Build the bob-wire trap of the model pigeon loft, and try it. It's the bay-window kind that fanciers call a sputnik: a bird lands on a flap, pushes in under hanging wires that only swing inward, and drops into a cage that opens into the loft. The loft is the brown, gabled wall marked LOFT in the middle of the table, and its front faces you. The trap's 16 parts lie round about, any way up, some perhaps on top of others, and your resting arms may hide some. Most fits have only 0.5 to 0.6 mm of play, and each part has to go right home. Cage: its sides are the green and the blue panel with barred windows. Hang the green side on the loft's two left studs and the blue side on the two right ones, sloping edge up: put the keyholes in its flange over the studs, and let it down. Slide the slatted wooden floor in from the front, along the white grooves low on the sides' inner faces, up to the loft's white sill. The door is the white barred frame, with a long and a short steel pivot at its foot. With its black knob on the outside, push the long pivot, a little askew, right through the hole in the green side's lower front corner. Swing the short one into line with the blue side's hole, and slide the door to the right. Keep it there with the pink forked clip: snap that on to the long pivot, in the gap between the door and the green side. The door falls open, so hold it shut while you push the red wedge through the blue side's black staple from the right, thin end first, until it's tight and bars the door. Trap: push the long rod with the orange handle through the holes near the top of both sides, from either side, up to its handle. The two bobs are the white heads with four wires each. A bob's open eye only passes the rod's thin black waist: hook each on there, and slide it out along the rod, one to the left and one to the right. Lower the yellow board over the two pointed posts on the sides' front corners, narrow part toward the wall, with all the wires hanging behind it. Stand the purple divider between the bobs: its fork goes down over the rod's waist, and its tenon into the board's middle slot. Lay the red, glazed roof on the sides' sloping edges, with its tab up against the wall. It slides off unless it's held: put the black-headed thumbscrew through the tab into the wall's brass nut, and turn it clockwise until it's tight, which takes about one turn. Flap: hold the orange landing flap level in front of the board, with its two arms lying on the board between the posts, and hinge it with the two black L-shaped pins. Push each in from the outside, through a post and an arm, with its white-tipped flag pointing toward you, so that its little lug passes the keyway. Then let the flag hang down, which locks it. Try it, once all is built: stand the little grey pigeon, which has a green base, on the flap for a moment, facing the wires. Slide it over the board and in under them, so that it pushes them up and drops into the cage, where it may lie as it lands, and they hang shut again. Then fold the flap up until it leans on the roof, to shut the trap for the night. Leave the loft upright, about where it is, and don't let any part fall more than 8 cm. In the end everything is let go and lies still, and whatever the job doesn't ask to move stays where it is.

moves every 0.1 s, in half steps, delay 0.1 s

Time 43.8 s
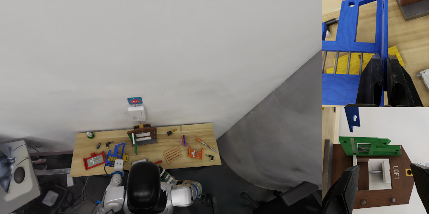C564 R483769293424484563509401485046e546740254 L439779296488558581595530492004e430736219

R498408575454500535500 L471396532552500584497
R495374564457488537500 L473392527554500585497
R483354543462478537500 L479388525554502585497
R482348513472468524500 L488390519554506585497
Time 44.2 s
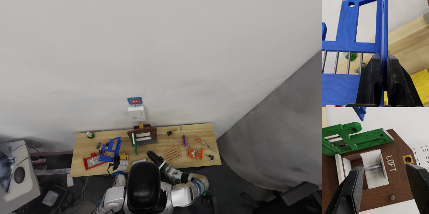C564 R484753304423487563525404511045e554731260 L435762300469520593569572508004e429736220

R472338488479460519500 L497394514551508586497
R470352461487450496500 L512402508550512588497
R469362442491444478500 L523408507548514587497
R474416476480454454500 L534424504546518588497
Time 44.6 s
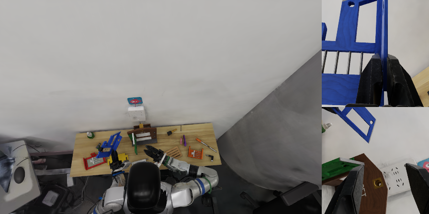C564 R480729301409496541516405526045e561717267 L436746303476477594528592529004e426736224

R474464512467468441500 L541434503544520587497
R458500539452478449500 L546454503540522589497
R446514551444486459500 L547466503538522590497
R446512542453490474500 L542486505531520585497
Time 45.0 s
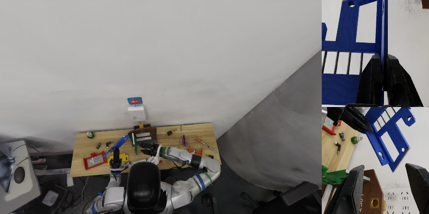C564 R470726303407534515477416549045e557708277 L445737304514450585482583552004e421735231

R455506527465492480500 L535498506525518580497
R480502517480498490500 L521508506518514563497
R494494517493502496500 L513510506512510548497
R504488515 L505504503509504527497
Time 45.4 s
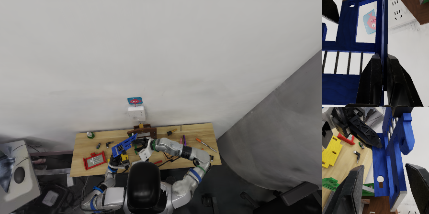C564 R466729305410543508469425559045e550709284 L449739305539452578461568562004e419734235

R501484512 L499498502507500513497
R499482511 L496496503504498504497
R499482511 L496494503
R499484511 L496492503
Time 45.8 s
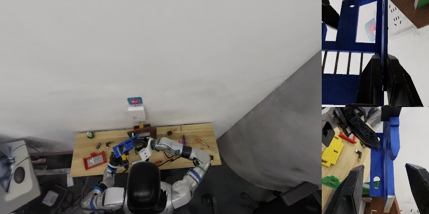C564 R466728306410543508470425559045e550709284 L449739305541452578459567562004e418733236

R499488506 L496492503
R500494504 L496494503
R501496503 L496494503
L497496501
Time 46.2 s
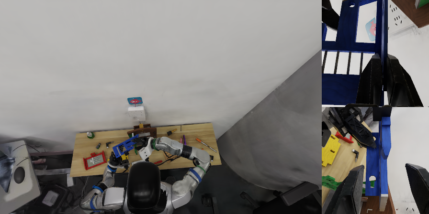C564 R466727306410542509471424558045e550708284 L449739306541452577459566563004e418733236

hold
hold
hold
hold
R487506500500500500474
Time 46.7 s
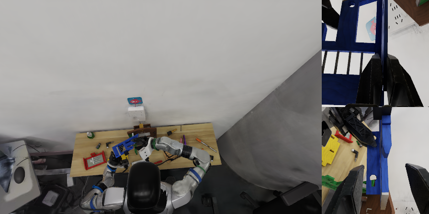C564 R466727306410542509471424558040e549709285 L449739306541451577458565563004e418733236

R472512502497500501474
R464518505498502499485
R468522506
R479518505
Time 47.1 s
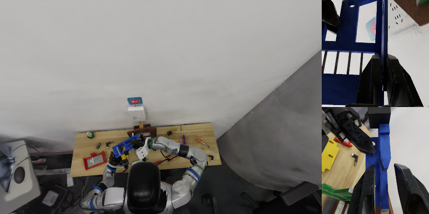C564 R460728306409541508471425560020e546710286 L449739306541451577458566563004e418733236

R484516505
R482514505
R480512504
R489510504
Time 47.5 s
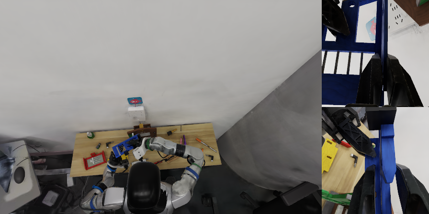C564 R457730307409542508471425560020e543711288 L449739306541451577458566563004e418733236

R489510504
R486510502
R483510503
R486510502
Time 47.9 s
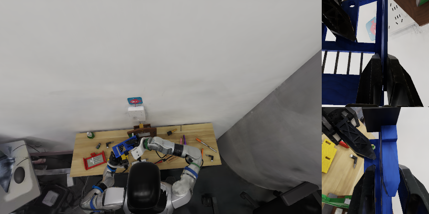C564 R455731307409542508471425560020e541712289 L449739306541451577458566563004e418733236

R493508501
R496504500
R498502499503500499481
R498502499503500499481
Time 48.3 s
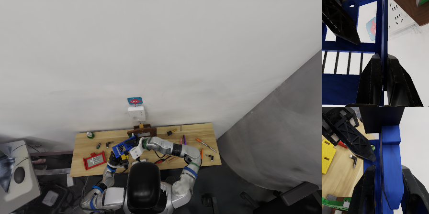C564 R455732307410542509471426560008e540712289 L449739306541451577458566563004e418733236

R498502499502500501493
R498502499502500501493
R498502499502500501493
hold
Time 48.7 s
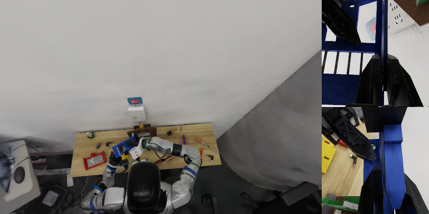C564 R454732307410542509471425560008e540712289 L449739306541451577458565563004e418733236

hold
hold
hold
L500500500500500500514
L500500500500500500511
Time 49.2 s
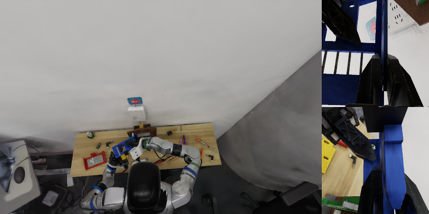C564 R454732307409541509472425559008e540713289 L449739306541451577458565563006e418733236

L502500501500502500508
hold
hold
hold
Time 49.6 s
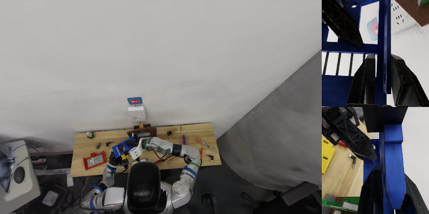C564 R454732307410542509472425559008e540713289 L449738306541451577459565564013e418733236

L490510488
L487516478
L484518474
L484512483
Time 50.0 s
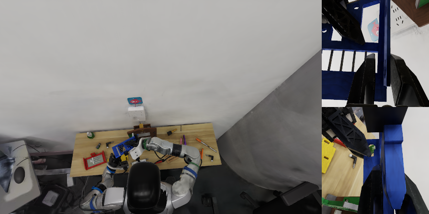C564 R454732307410542509471425559008e540713289 L448740302543452576459565564013e418733235

L487510487
L487510489
L488512488
L488510488
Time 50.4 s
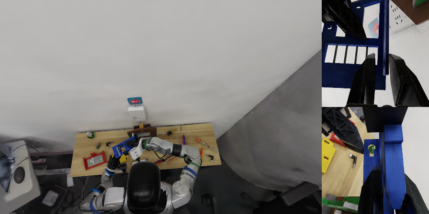C564 R454732307410542509471425559008e540713289 L447742300543451576459564564013e418732233

L488510488
L487510489
L490508493
L493506496
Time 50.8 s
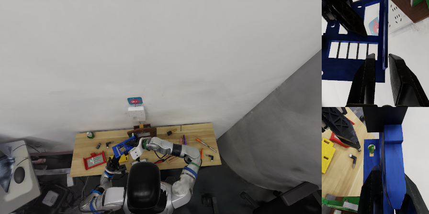C564 R454732307410542509471425559008e540713289 L445743298543451576459564565013e419732232

L496504500
L496504500
L496504500
hold
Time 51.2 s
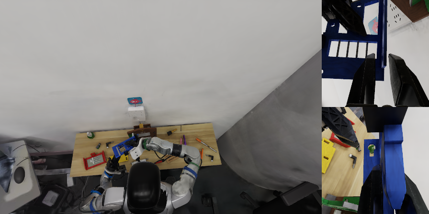C564 R454732307410542509471425559008e540713289 L445743298542451577459565564013e419732232

hold
hold
hold
R506490496510492494493 L510508498490502493540
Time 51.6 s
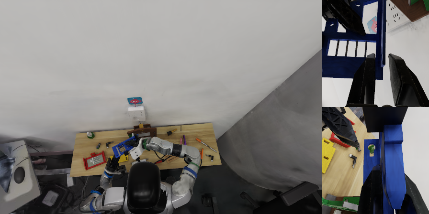C564 R454732307410542509471425559008e541711289 L445744298541452577459566563020e419732232

R513482493521486490493 L517516497480506486540
R527476487538474477493 L537530489462512472538
R537476480549466469493 L548538484451516464519
R551488483557466457493 L563542476440520459508
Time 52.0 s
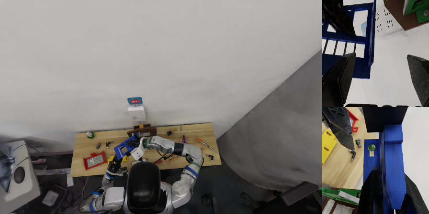C564 R460727306415552507453419535008e543705289 L450748296539463584473583549063e418731230

R562508488561470450493 L571542470435522455500
R574526499562478444493 L586544471433528460500
R582538505562482439493 L597550470433534464500
R594554518561494436493 L597558475443540485500
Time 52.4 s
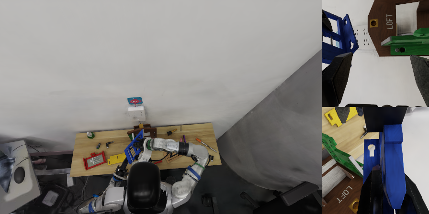C564 R470729305431571517428430502008e547698287 L461755293544485588496598519064e418730230

R601564521559500435493 L593560479454542497500
R604580525556512441493 L571554484469536509500
R606592521554518444493 L552550481477530511500
R578612519545524455493 L529530483485518508500
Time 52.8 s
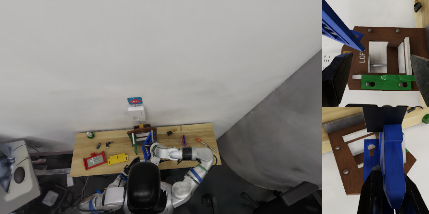C564 R488742308461581544408464486008e550699285 L473764291561503579496600499064e417731234

R553622520541526462493 L518516487492510503500
R513610536537512467493 L510504489497506501500
R502588559536502464493 L508502493
R494558562528494467493 L508500493
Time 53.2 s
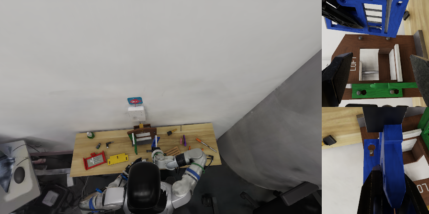C564 R491762314483574565402488487008e543712287 L474765291564506577495600496064e417732235

R496542549521492470493 L508500493
R503522530513494482493 L505500494
R502510514507496490493 L504498497
R504504502
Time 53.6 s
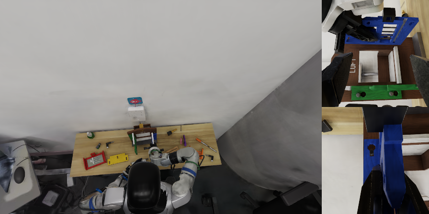C564 R490766319488571569401499484008e538715289 L475766290565507576495600496064e417732235

hold
hold
hold
hold
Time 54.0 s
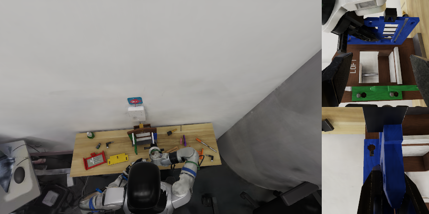C564 R491766319488571569401500484008e538715289 L475765290565507576495600496064e417732235

hold
hold
hold
R497496505
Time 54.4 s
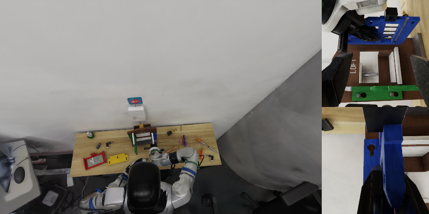C564 R490766319488571569401500483008e538715289 L475765290565507576495600496064e417732235

R496492509499502502493
R497496514
R499500515
R501500512
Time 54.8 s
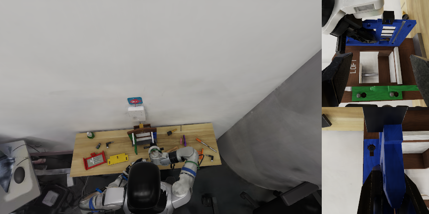C564 R490765321488570570401500484008e537714289 L475765290565507576495600496064e417732235

R499500506
hold
hold
hold
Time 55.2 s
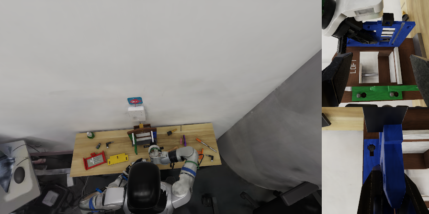C564 R490765322488571570401500484008e537714290 L475765290565507576495600496064e417732235

hold
hold
hold
hold
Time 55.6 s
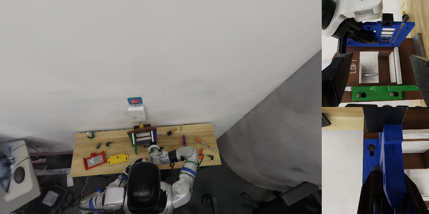C564 R490765322488571570401499484008e537714290 L475765290565507576495600496064e417732235

hold
R500502500
R499504502
R499504506
R500502509
R500502509
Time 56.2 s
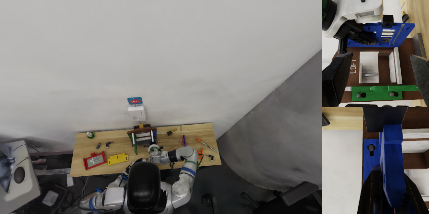C564 R490766323489571569401500484008e537714290 L475765290565507576495600496064e417732235

R499500511501500498493
R498500508
R500502504
hold
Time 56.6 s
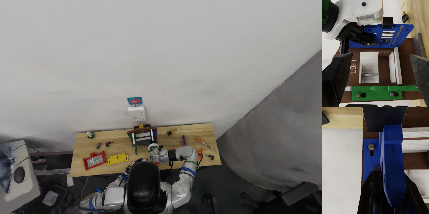C564 R489766324489571570401500484008e536714290 L475765290565507576495600496064e417732235

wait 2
R501502503
R500506504
R501508503
R501512503
R502514501
